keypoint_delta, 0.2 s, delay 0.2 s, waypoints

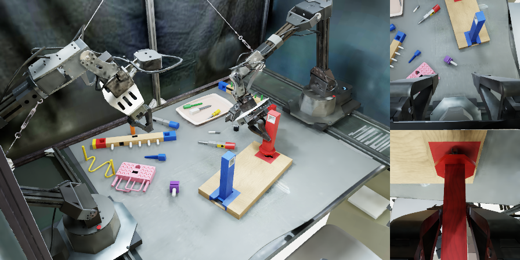R 243 655 838, 51 72 -47, 67 1 74, 24. L -120 445 621, 40 87 27, 55 0 -84, 48. Camera 755, 0 60 80, 100 0 0

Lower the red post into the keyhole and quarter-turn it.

R502507499516501518484501483 L507505502495504491492503500
